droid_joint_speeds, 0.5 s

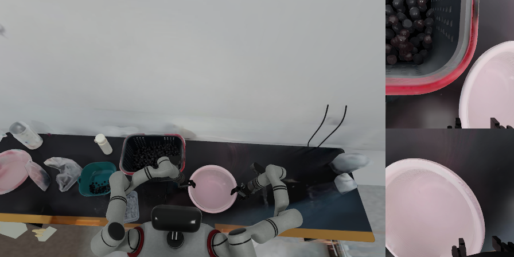R joints 28 71 -99 -65 -90 -95 206, 290 -307 143, -8 42 -90, -42 -84 -35, 49. L joints -65 -103 119 77 112 80 -249, 327 -35 146, 2 -35 -94, 10 -93 35, 49. Camera -106 -46 1434, 54 0 -84, 4 -100 2

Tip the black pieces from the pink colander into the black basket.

[0.01, 0.00, 0.00, 0.01, 0.00, -0.01, 0.00, 0.20, 0.00, 0.01, 0.00, 0.01, 0.00, 0.01, 0.00, 0.20]
